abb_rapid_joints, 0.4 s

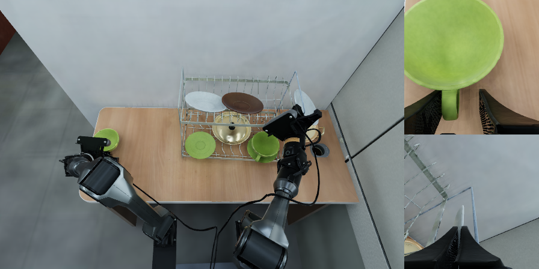R joints -33 60 -38 -53 -18 -9, 330 -280 312, 96 -26 -10, -5 -51 86, 5. L joints 58 108 -59 -47 40 99, 282 422 35, 55 -4 -84, -7 -100 0, 39. Camera -141 29 936, 51 -1 -86, 1 -100 1
T_ROB_R: MoveAbsJ [-32.5,59.5,-37.6,-52.9,-17.7,-9.3], vmax, fine, tool0;
T_ROB_R: g_MoveTo 5.1;
T_ROB_L: MoveAbsJ [57.7,107.7,-58.7,-47.3,40.1,98.9], vmax, fine, tool0;
T_ROB_L: g_MoveTo 39.3;

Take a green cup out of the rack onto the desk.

T_ROB_R: MoveAbsJ [-29.6,61.2,-39.4,-51.3,-16.1,-11.2], vmax, fine, tool0;
T_ROB_R: g_MoveTo 0.0;
T_ROB_L: g_MoveTo 39.7;
